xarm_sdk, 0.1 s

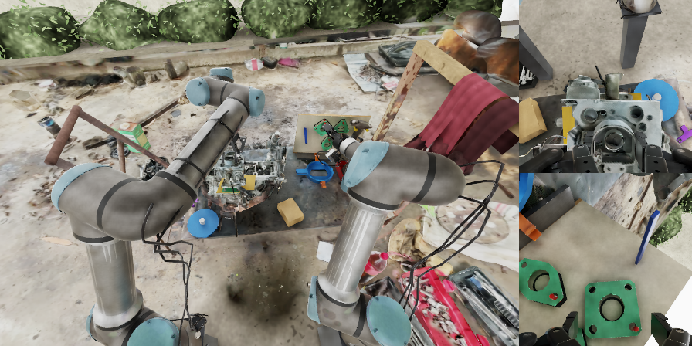R 756 -354 220, 93 15 -32, 16 64 75, 79. L 556 103 288, -39 2 -92, 14 99 -4, 45. Camera -43 26 924, 63 -4 -77, -8 -100 -2
right.set_servo_cartesian([755.6, -353.9, 220.1, 113.3, 35.1, 112.9])
right.set_gripper_position(764)
left.set_servo_cartesian([555.7, 102.6, 287.6, -177.8, -23.0, 170.9])
left.set_gripper_position(435)

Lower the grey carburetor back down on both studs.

right.set_servo_cartesian([755.5, -353.7, 220.2, 113.4, 35.1, 112.9])
right.set_gripper_position(761)
left.set_servo_cartesian([553.7, 103.6, 285.3, -177.8, -23.1, 170.9])
left.set_gripper_position(42)
